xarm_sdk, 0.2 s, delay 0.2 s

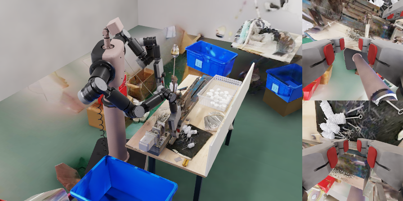R 497 -139 38, 12 27 -96, -29 -91 -29, 33. L 359 144 210, 14 -15 -98, -15 -98 13, 52. Camera 457 -1623 1346, -8 82 -56, 99 10 0
right.set_servo_cartesian([496.5, -139.1, 38.3, -162.9, -1.7, -18.2])
right.set_gripper_position(266)
left.set_servo_cartesian([358.6, 143.7, 209.9, 172.5, -9.4, -7.2])
left.set_gripper_position(418)

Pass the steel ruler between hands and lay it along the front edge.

right.set_servo_cartesian([496.8, -138.9, 26.4, -162.8, -1.8, -18.2])
right.set_gripper_position(60)
left.set_servo_cartesian([358.5, 143.5, 209.8, 172.5, -9.3, -7.2])
left.set_gripper_position(442)
